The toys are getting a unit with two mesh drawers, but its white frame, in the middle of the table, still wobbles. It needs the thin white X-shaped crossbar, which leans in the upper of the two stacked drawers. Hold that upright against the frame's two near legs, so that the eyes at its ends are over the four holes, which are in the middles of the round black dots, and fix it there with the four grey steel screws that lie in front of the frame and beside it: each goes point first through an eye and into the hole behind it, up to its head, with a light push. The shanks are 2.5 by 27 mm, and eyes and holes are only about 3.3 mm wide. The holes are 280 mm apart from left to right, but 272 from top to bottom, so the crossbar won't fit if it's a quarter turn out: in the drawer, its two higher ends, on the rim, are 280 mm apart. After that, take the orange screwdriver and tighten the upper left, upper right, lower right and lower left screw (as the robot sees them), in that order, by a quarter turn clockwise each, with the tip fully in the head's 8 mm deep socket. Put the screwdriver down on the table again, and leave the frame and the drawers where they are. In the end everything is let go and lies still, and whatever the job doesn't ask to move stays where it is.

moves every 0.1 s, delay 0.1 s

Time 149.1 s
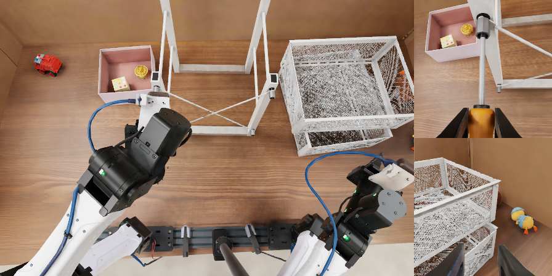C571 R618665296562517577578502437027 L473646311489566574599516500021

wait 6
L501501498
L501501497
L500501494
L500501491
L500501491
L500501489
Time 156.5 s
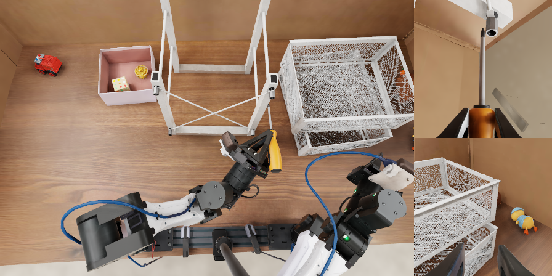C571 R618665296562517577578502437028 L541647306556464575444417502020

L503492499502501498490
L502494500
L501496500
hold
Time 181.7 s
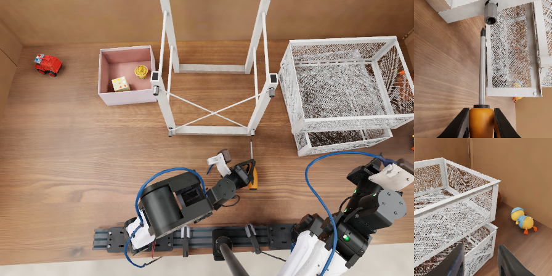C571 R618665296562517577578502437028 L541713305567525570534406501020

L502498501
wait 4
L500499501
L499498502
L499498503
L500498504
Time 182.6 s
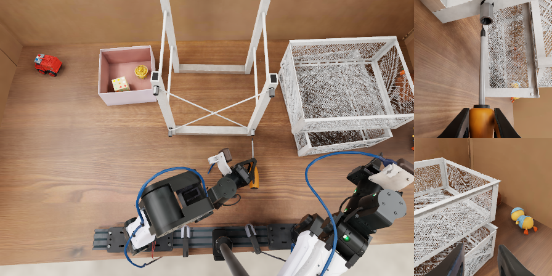C571 R618665296562517577578502437028 L542712306567523570533405500020

L501498503
L501499503
hold
hold
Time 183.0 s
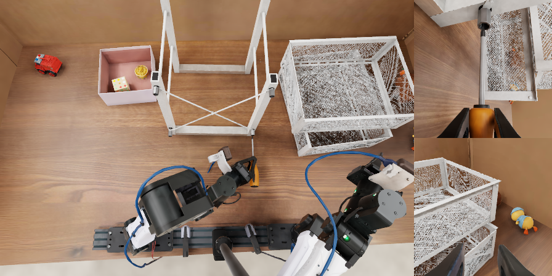C571 R618665296562517577578502437028 L542712308567523570532405500020

hold
hold
hold
hold
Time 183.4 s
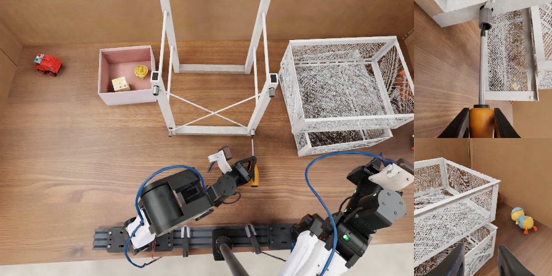C571 R618665296562517577578502437028 L542712308567523570532405501020

hold
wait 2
L500498501
L501498502
L501498502
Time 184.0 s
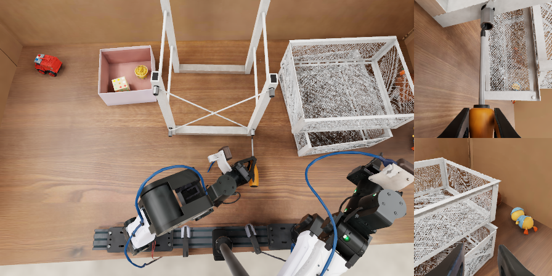C571 R618665296562517577578502437028 L542713308567524570533406500020

L501497502
L501498501
L501498501
L500498502
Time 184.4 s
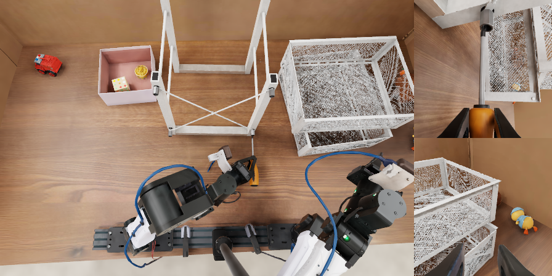C571 R618665296562517577578502437028 L542713308567524570533406500020

L500498502
L500498502
L500498502
L501498504
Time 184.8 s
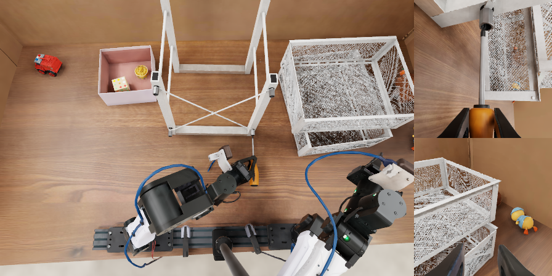C571 R618665296562517577578502437028 L542713308568524569533406500020

L501498505
L501498505
L500499506
L499499507
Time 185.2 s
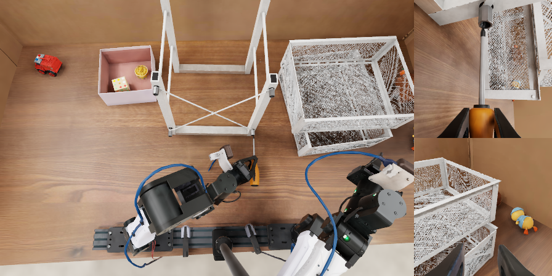C571 R618665296562517577578502437028 L543713308569524568533406500020

L499499509
L499499508
L500500500500500500490
L500500500
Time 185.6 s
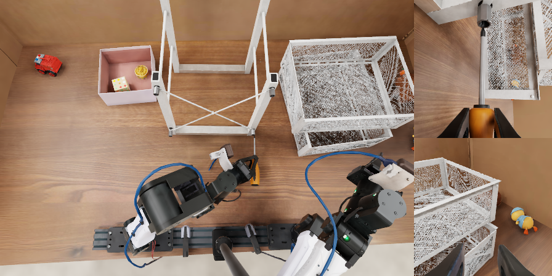C571 R618665296562517577578502437028 L543712308570524567533406500020

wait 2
L500500499
L501500497500498500490
L500499497501496500490
L497499499502493500490
L497499499501494500490
L498500499501495500490
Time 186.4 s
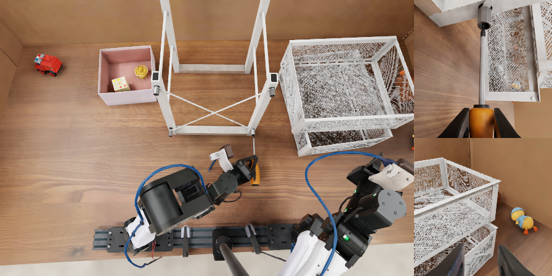C571 R618665296562517577578502437028 L543712309568524570533406500020

L499500499500497500490
hold
L500500498
L500500498
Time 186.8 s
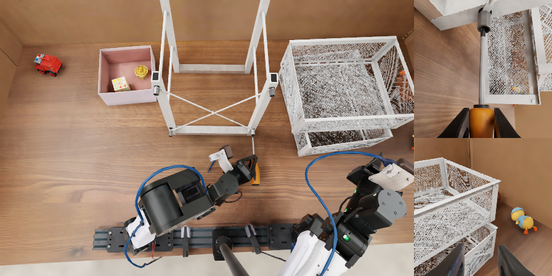C571 R618665296562517577578502437028 L543712309566524571534406500020

L500500498
hold
hold
hold
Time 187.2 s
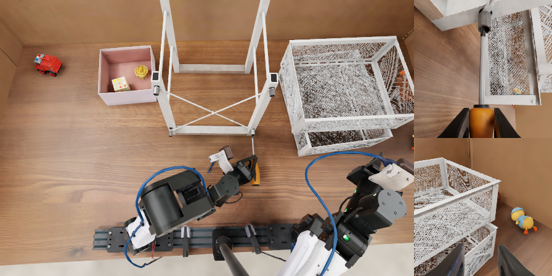C571 R618665296562517577578502437028 L543712309565524572534406500020

hold
L502499499500502499490
L503499499500504499490
L503499499500504499490
L502499500500503499490
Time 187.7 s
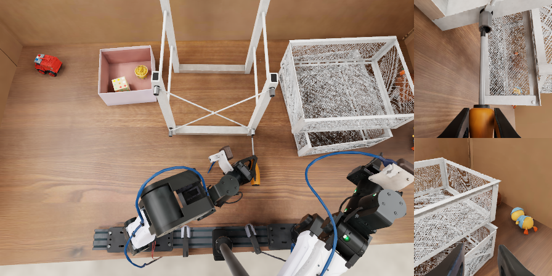C571 R618665296562517577578502437028 L543712308565524572534406501020

hold
hold
hold
hold
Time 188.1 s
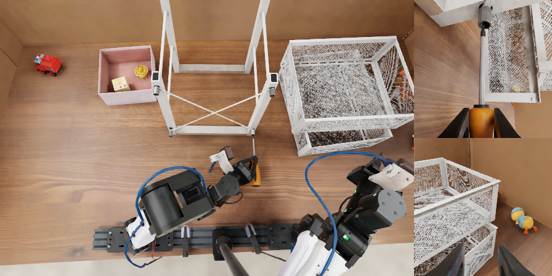C571 R618665296562517577578502437028 L543712308566524571534406501020

hold
hold
hold
hold
